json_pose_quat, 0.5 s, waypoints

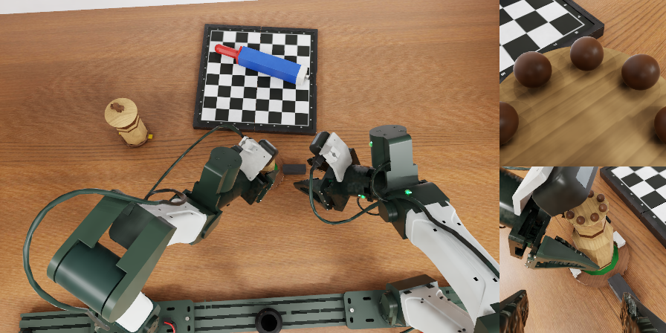R 253 -85 128, 35 75 -57, 82 -53 -20, 59. L 309 -7 47, 56 -61 -56, -74 -68 1, 66. Camera 8 26 895, 33 0 -94, -5 -100 -1
{"right": {"position": [0.253, -0.085, 0.128], "rotation": [0.295, -0.799, -0.382, -0.359], "gripper": 0.059}, "left": {"position": [0.309, -0.007, 0.047], "rotation": [0.190, 0.810, -0.355, 0.427], "gripper": 0.066}}

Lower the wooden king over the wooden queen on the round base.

{"left": {"position": [0.277, 0.030, 0.091], "rotation": [0.190, 0.804, -0.352, 0.440]}}
